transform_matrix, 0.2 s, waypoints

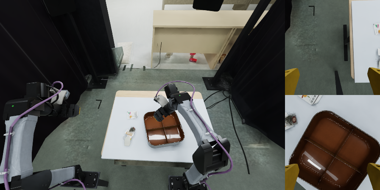R 353 -169 207, 24 27 -93, 69 -72 -3, 91. L 278 352 326, 49 -2 -87, -1 -100 1, 93. Camera -46 -70 870, 63 4 -78, 4 -100 -2
right matrix: 0.684 0.689 0.241 0.353 0.636 -0.724 0.265 -0.169 0.357 -0.028 -0.934 0.207; gripper: 0.091
left matrix: 0.870 -0.011 0.493 0.278 -0.003 -1.000 -0.016 0.352 0.493 0.012 -0.870 0.326; gripper: 0.093

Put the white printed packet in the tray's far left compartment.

right matrix: 0.417 0.890 0.186 0.389 0.788 -0.456 0.413 -0.091 0.453 -0.026 -0.891 0.189; gripper: 0.084
